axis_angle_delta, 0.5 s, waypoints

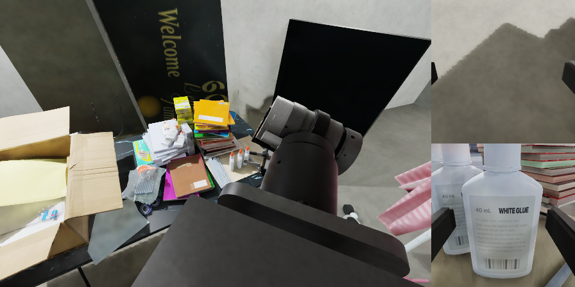R 243 -759 45, 100 8 -5, 8 -100 0, 57. L 648 409 -288, 75 -1 -66, 0 -100 2, 82. Base. Head -66 41. Camera 97 -70 741, 31 -68 -66, -91 -42 0

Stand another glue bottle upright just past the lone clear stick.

right position: -3.5 0.0 5.7; rotation: 0.77 0.59 -0.25 8.5; gripper: 5.6
left position: 0.0 0.0 0.0; rotation: 0.39 -0.34 -0.86 0.2
base: 0.0 0.0 0.0
